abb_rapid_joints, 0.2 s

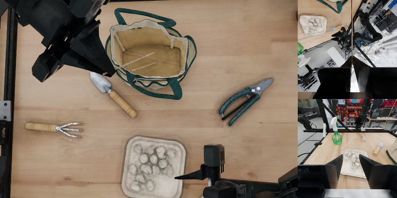R joints 22 97 42 31 20 8, -115 -23 124, 0 92 -40, 100 1 1, 40. L joints 40 96 92 -63 71 -72, 95 91 320, -65 -70 -30, 42 -65 63, 1. Camera 4 -1 706, 12 8 -99, 0 -100 -8
T_ROB_R: MoveAbsJ [22.4,97.5,41.5,30.7,20.2,8.2], vmax, fine, tool0;
T_ROB_R: g_MoveTo 39.9;
T_ROB_L: MoveAbsJ [39.9,96.2,91.5,-62.7,70.6,-72.4], vmax, fine, tool0;
T_ROB_L: g_MoveTo 1.5;

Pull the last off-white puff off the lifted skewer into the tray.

T_ROB_R: g_MoveTo 41.1;
T_ROB_L: MoveAbsJ [40.9,100.8,92.7,-63.6,68.7,-75.9], vmax, fine, tool0;
T_ROB_L: g_MoveTo 0.0;
